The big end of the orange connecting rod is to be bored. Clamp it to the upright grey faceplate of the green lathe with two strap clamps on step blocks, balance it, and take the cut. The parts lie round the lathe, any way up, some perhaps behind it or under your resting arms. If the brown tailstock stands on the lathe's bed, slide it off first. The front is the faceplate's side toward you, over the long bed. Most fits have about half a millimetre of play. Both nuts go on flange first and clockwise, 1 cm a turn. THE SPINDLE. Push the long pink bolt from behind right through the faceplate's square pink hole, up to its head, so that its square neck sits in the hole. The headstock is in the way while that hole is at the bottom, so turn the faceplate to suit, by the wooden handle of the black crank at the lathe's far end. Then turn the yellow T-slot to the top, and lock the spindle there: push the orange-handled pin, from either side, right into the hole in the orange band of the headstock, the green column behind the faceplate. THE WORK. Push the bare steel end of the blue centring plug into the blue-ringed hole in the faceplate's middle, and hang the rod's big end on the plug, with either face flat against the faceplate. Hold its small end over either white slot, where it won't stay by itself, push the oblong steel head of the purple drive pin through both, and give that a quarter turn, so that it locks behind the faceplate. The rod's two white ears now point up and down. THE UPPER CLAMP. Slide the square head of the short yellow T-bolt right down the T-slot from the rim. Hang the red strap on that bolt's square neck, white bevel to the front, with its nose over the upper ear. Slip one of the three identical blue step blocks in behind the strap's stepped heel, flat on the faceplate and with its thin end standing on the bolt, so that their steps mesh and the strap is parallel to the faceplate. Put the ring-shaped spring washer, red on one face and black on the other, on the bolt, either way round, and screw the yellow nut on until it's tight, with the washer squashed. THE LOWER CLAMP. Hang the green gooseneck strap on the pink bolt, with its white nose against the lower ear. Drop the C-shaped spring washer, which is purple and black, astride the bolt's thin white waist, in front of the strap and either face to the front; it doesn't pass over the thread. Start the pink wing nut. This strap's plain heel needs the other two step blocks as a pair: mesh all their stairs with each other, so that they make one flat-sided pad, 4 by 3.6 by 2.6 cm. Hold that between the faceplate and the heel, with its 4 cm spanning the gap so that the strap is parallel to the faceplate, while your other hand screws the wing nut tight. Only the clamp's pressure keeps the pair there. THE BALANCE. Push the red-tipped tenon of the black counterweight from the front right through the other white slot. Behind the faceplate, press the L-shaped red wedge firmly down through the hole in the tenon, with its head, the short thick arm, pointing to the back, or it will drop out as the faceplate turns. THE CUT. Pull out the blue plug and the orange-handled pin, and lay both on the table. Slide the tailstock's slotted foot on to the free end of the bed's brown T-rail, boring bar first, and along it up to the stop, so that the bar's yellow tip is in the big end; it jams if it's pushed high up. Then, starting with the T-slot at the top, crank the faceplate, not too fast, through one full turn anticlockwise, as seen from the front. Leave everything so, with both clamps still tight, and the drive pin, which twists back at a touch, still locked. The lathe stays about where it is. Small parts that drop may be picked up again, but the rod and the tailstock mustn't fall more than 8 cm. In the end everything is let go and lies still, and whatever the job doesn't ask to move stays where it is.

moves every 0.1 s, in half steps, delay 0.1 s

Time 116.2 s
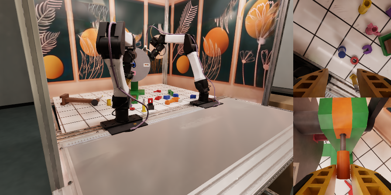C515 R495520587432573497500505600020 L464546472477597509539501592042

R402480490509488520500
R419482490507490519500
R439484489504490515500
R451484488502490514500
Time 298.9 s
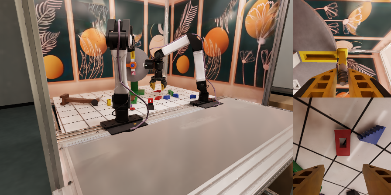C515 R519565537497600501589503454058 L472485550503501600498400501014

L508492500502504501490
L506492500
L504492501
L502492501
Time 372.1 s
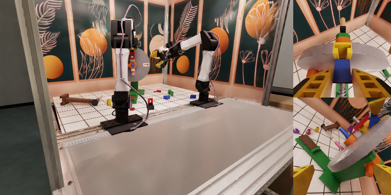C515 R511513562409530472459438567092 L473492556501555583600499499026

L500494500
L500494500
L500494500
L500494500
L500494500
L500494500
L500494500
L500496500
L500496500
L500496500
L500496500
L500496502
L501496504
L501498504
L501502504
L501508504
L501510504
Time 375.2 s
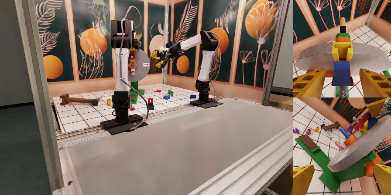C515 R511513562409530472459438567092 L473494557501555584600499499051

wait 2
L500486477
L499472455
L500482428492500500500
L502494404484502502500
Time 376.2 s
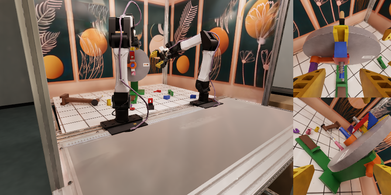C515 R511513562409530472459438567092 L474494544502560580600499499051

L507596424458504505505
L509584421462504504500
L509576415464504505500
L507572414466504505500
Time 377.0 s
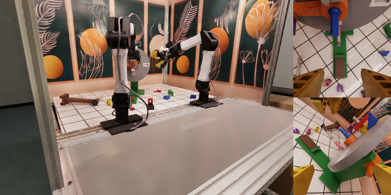C515 R511513562409530472459438567092 L476519526503582557600500495056

L501568401465504507500
L499566401464504505500
L497566402464504505500
L497568402464506505500
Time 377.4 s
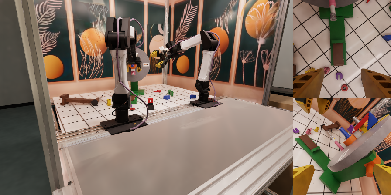C515 R511513562409530472459438567092 L477529515503589546600500493056

L501570399462506506500
L501568399462506506500
L501566399460508504500
L498566397458506505500
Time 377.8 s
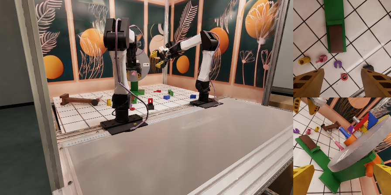C515 R511513562409530472459438567092 L478539504502594533600500491056

L498566397458506505500
L498568395458508505500
L497564400460506504500
L497554408464506503500
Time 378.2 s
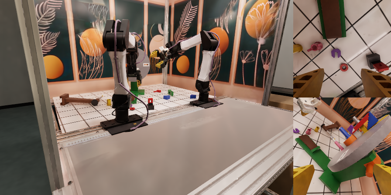C515 R511513562409530472459438567092 L478550494501598520599501490056

L498542418468506502500
L499536430472506503500
L499530440476504502500
L499528447480504501500
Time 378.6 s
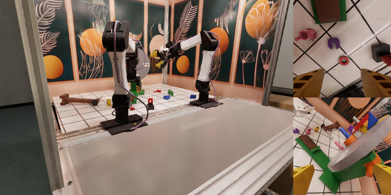C515 R511513562409530472459438567092 L477558487500600510599501488056

L498524453482504501500
L500520459484504500500
L499516465485504500500
L500516467487504499500
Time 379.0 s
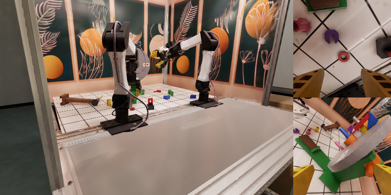C515 R511513562409530472459438567092 L477561483499600505599501488056

L502516467485504500500
L502514467487504499500
L501508471487504499500
L501506471487504499500
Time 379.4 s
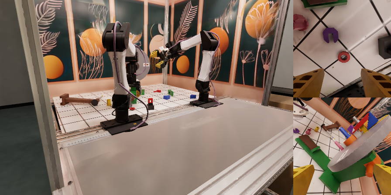C515 R511513562409530472459438567092 L477564482499600504599501488056

L501502473487504499500
L501502473487504499500
L501502471487504499500
L501502471487504499500
L500502475490502501500
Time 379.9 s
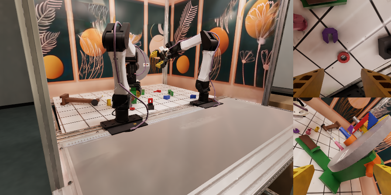C515 R511513562409530472459438567092 L477564482500600504599501488056

L500502475490502501500
L498500478490502501500
L499500482492502500500
L499500488
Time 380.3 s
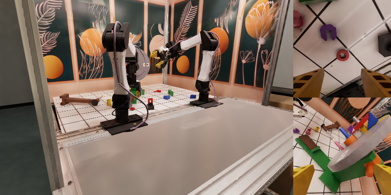C515 R511513562409530472459438567092 L477564481500600501599500487056

L499498494
hold
hold
hold
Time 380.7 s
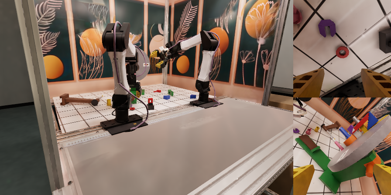C515 R511513562409530472459438567092 L477564479500600499599500486056

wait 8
L501504504
L501512504
L501518504
L499522504
L500526506502498501500
L501528510
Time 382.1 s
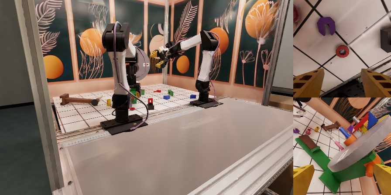C515 R511513562409530472459438567092 L477565478500600498599500486056

L501530510
L501530512502496501500
L501532512
L499532513
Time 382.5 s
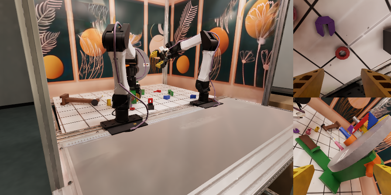C515 R511513562409530472459438567092 L477568478500600498599500486056

L501536510
L501536510502494501500
L501528510
L499528511
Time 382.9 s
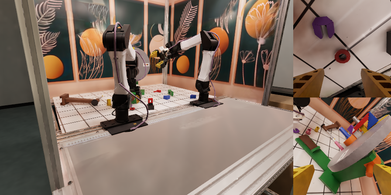C515 R511513562409530472459438567092 L477571478500600499599500487056

L499528513
L500534508
L500536508
L498534509
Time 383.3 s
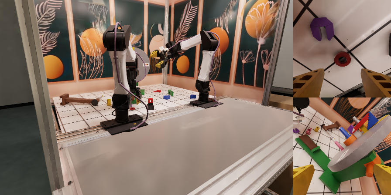C515 R511513562409530472459438567092 L477573478500600499599500487056

L499532511
L499532511
L498534509
L500536508
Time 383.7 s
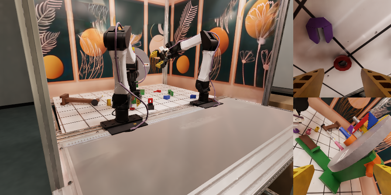C515 R511513562409530472459438567092 L477575479500600499599500487056

L500528508
L498522509
L498516509
L499516504
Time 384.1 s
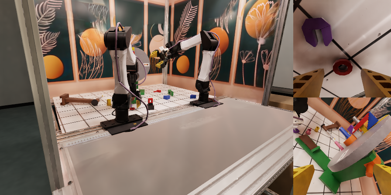C515 R511513562409530472459438567092 L477577479500600500599500487056

L499516504
L499516502
L499514502
L499508502
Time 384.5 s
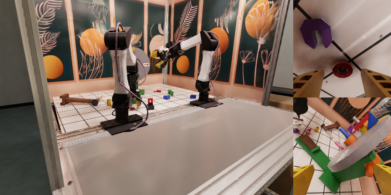C515 R511513562409530472459438567092 L477579479500600499599500488056

L499504504
hold
hold
hold
